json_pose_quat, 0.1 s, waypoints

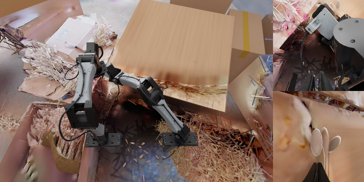R 484 195 514, 71 20 -68, 70 -29 65, 2. L 339 242 717, 37 1 -93, 39 -91 14, 8. Camera -177 44 1455, 47 -1 -88, -1 -100 1
{"right": {"position": [0.484, 0.195, 0.514], "rotation": [0.157, 0.711, 0.577, 0.371], "gripper": 0.002}, "left": {"position": [0.339, 0.242, 0.717], "rotation": [0.034, 0.960, 0.210, 0.183], "gripper": 0.008}}

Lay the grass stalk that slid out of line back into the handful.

{"right": {"position": [0.491, 0.191, 0.511], "rotation": [0.164, 0.721, 0.568, 0.362], "gripper": 0.000}, "left": {"position": [0.339, 0.242, 0.718], "rotation": [0.035, 0.959, 0.210, 0.184], "gripper": 0.009}}
